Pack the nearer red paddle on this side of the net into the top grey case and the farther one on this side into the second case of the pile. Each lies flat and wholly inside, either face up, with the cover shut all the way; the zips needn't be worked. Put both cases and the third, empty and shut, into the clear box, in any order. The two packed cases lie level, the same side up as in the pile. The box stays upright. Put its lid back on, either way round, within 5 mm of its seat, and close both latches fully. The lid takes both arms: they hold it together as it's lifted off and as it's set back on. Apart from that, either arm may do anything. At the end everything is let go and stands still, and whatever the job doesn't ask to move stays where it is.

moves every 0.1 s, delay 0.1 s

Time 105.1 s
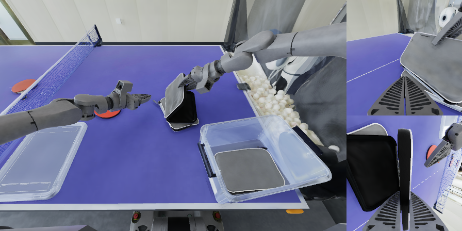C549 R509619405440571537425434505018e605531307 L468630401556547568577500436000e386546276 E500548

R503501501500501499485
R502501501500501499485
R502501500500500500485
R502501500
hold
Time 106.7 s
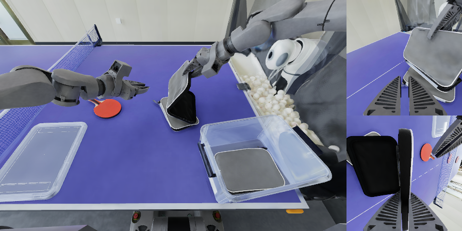C549 R514593402444573539423437510015e612518301 L467598387542556572578519440023e380526262 E500548

R502438499502509501490e512488486 L509471445497500513512e498495477
R505442499501516501490 L515464442500502514519e498495483
R505439500501520500490 L519461445502503513514
R505441499501523499490 L523460458505504508519
R507447498501524498490 L526444473510506505514e500508512
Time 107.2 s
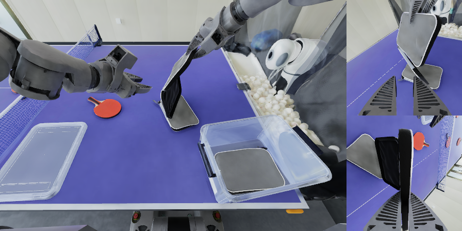C549 R517569401457574551427438528015e615511297 L473582366533562572572533439048e379524255 E500548

R504476487499521494490 L529446479512506503509e500515513
R500502477496519491490e477481516 L534448482513508500500
R495506472495515492490e475484517 L531455488513507497500
R491501472496512495490 L526467491510506496500e501524506
R492496480498507497490 L519483492506504496500e501526509
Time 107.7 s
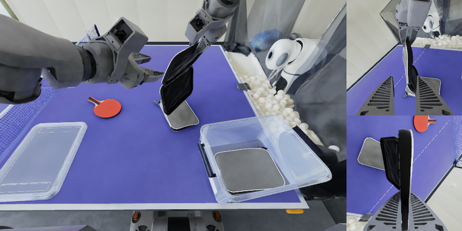C549 R520564393485580558435448555015e608500301 L487559357539547579565547440058e379527258 E500548

R494492488500504498490 L513489494504503497500
R496494494 L506496497
R496495497 L503500498
R497496499
R498496499
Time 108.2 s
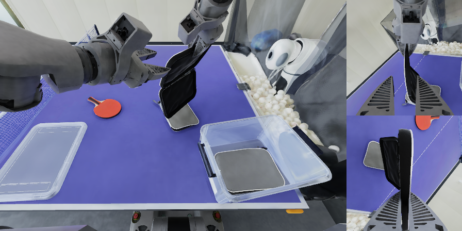C549 R519563389490581557437450560015e603496303 L491555355543542580564548440058e379533260 E500548

R498496499
R498497500
hold
hold
hold
